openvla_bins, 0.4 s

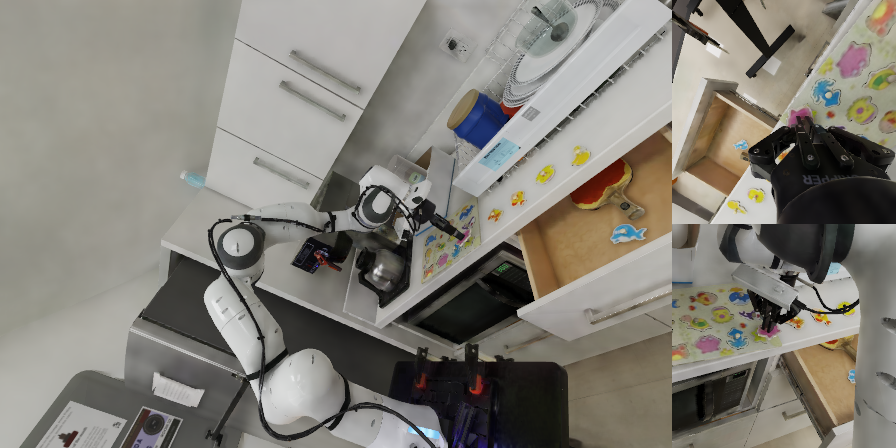R 378 35 1002, 83 55 8, 5 -22 98, 11. Camera 567, -89 -43 -16

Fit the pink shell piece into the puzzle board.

113 147 157 146 144 132 0
